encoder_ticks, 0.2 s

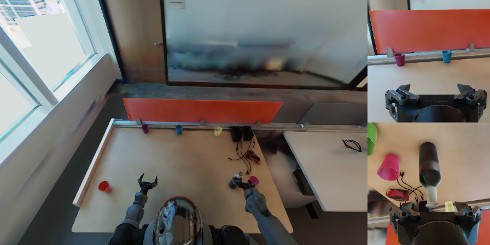R joints -149 30 94 138 -84 24 -32, 371 -442 242, 74 -11 -66, 20 98 6, 93. L joints 109 -72 -34 -130 -16 14 -2, 421 225 176, 95 -13 -27, -14 -99 -2, 102. Camera -58 -3 1307, 67 -1 -74, 1 -100 3
354,2388,3115,3613,1088,2322,1683,93,3292,1228,1657,572,1868,2212,2020,102

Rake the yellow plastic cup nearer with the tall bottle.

346,2363,3119,3610,1062,2339,1673,94,3292,1228,1657,572,1868,2212,2020,102
